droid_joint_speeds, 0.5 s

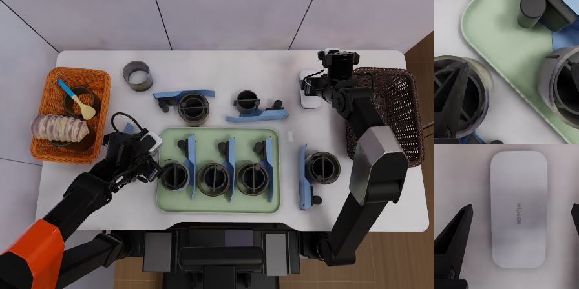R joints 5 122 -98 30 -2 4, 500 -292 70, 56 0 -83, 0 -100 0, 82. L joints -25 85 -50 18 -10 16, 269 174 90, 40 -40 -82, -70 -72 1, 87. Camera 145 4 847, 20 1 -98, 1 -100 -1

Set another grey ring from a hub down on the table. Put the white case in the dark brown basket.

[0.00, 0.00, -0.01, 0.00, 0.00, -0.01, 0.11, 0.33, 0.02, -0.08, 0.17, -0.11, 0.17, 0.02]
